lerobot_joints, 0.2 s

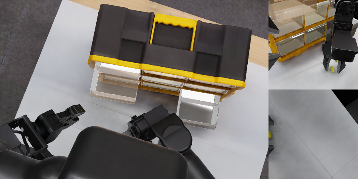R joints -3 -17 56 -92 68 2 76, 166 8 24, -17 13 -98, 64 77 -1, 33. L joints 75 52 1 -143 -70 10 -11, 155 178 219, 60 -44 -67, -59 32 -74, 33. Camera 110 -4 1248, 15 5 -99, 33 -94 0
{"right_j1.pos": -2.7, "right_j2.pos": -16.8, "right_j3.pos": 55.6, "right_j4.pos": -91.9, "right_j5.pos": 68.0, "right_j6.pos": 2.0, "right_j7.pos": 76.0, "right_grip.pos": 31, "left_j1.pos": 74.9, "left_j2.pos": 52.2, "left_j3.pos": 0.7, "left_j4.pos": -143.0, "left_j5.pos": -69.9, "left_j6.pos": 9.7, "left_j7.pos": -11.1, "left_grip.pos": 31}

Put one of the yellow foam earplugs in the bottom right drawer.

{"right_j1.pos": -2.9, "right_j2.pos": -16.4, "right_j3.pos": 56.0, "right_j4.pos": -90.2, "right_j5.pos": 68.5, "right_j6.pos": 1.8, "right_j7.pos": 74.4, "right_grip.pos": 3, "left_j1.pos": 74.9, "left_j2.pos": 52.2, "left_j3.pos": 0.7, "left_j4.pos": -143.0, "left_j5.pos": -69.9, "left_j6.pos": 9.7, "left_j7.pos": -11.1, "left_grip.pos": 30}
